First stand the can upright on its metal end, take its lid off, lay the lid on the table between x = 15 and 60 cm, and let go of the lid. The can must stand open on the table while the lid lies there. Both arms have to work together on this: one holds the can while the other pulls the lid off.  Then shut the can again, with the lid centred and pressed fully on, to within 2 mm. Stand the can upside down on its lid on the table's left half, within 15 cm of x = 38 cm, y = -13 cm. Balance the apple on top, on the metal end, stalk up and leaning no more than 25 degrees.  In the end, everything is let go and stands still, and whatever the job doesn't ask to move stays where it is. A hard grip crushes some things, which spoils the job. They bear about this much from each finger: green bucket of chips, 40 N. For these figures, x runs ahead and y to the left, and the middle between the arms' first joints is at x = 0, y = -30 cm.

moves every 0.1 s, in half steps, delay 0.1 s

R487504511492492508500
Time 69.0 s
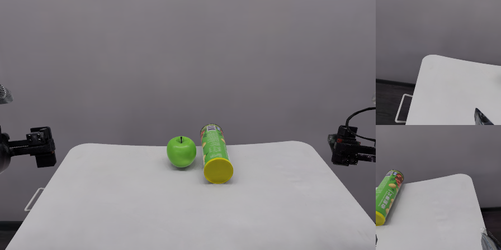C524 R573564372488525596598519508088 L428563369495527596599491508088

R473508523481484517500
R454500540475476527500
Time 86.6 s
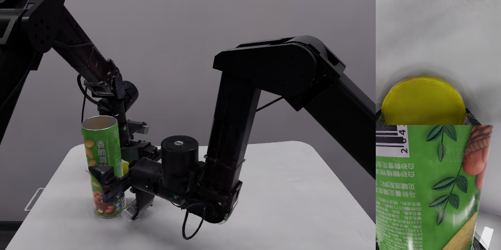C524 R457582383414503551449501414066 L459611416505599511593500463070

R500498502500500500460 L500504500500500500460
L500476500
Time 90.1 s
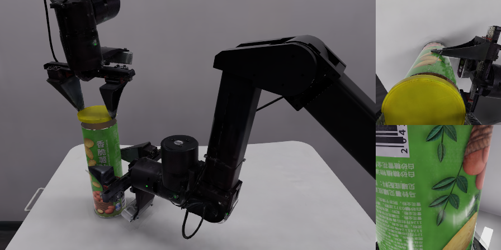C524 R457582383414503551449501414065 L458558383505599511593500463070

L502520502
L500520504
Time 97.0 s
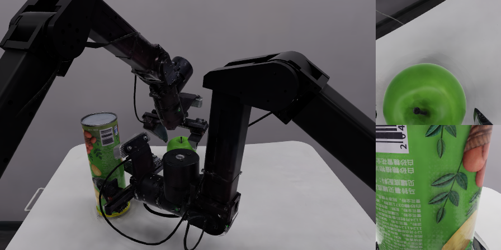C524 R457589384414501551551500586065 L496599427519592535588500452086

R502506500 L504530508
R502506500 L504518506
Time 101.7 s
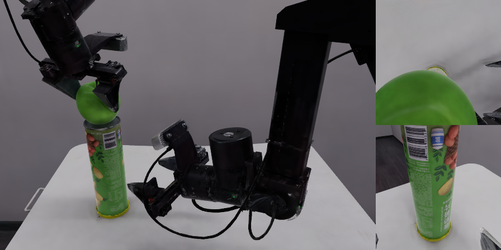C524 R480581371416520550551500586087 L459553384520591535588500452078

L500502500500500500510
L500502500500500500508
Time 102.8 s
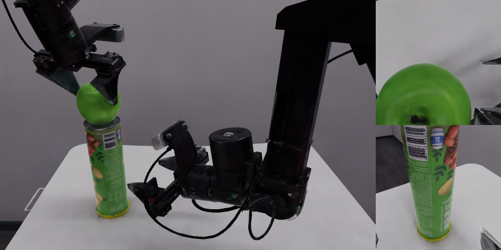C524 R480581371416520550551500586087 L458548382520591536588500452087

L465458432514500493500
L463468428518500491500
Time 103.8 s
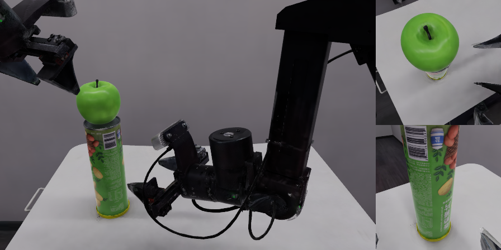C524 R480581371416520550551500586087 L449538365528581552588500452087

hold
hold
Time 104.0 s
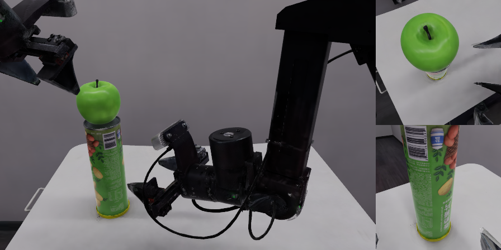C524 R480581371416520550551500586087 L449538365528581552588500452087

hold
hold
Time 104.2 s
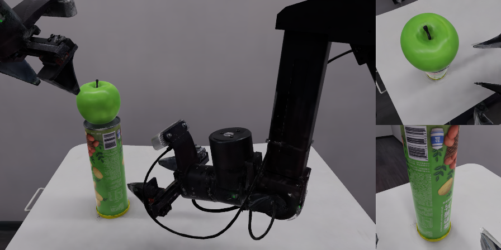C524 R480581371416520550551500586087 L449538365528581551588500452087

hold
hold
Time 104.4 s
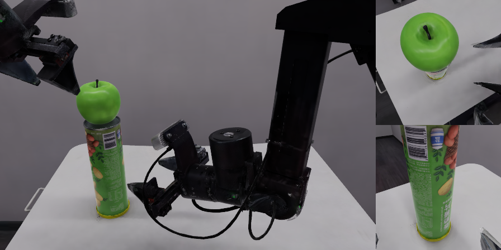C524 R480581371416520550551500586087 L449538365528581551588500452087

hold
hold
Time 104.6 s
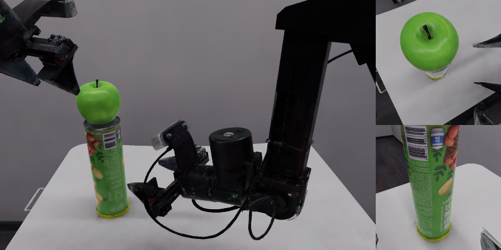C524 R480581371416520550551500586087 L449538365528581551588500452087

hold
hold
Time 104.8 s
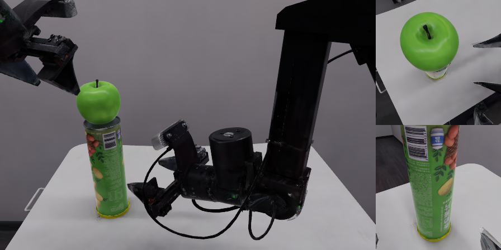C524 R480581371416520550551500586087 L449538365528581551588500452087

done
